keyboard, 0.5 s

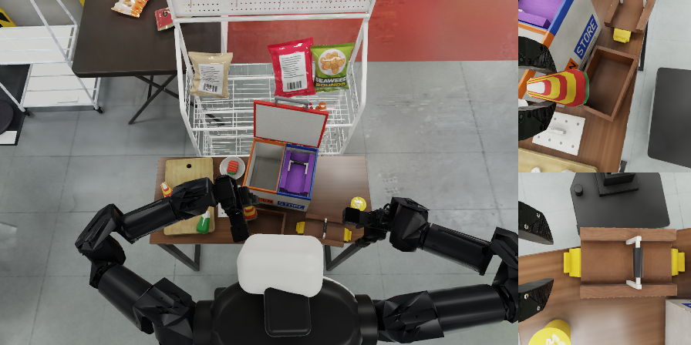R 335 1282 282, -17 99 3, 16 0 99, 47. L -48 1153 355, 19 97 17, -96 22 -17, 36. Camera 1347, -1 93 38, 100 1 0

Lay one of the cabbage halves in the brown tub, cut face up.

L> d42 f41 s13 i1 e9 l2 x4
